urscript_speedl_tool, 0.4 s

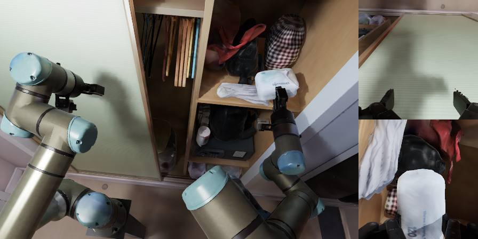R 389 668 526, 10 7 99, -22 -97 9, 56. L -316 647 497, 4 88 47, -100 0 8, 88. Camera 1578, 2 86 51, 100 -2 0

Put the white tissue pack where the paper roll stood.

speedl(in_tool([0.050, 0.030, -0.003, 0.00, -0.02, -0.23]), a=5) # right
rq_move(209) # right
speedl(in_tool([0.000, 0.000, 0.000, 0.00, 0.00, 0.00]), a=5) # left
rq_move(0) # left
